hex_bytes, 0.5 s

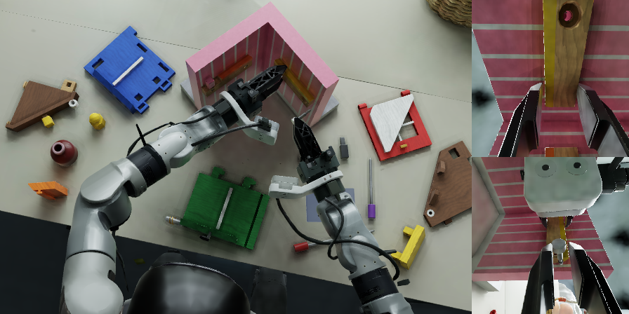R 104 802 265, -39 1 92, 3 -100 2, 13. L 79 804 356, 80 2 60, -1 100 -1, 30. Camera 936, 0 97 25, 100 0 0

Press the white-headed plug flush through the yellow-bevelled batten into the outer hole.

82D7E68BE7ED7FF80DFFF800800800800800800FFF
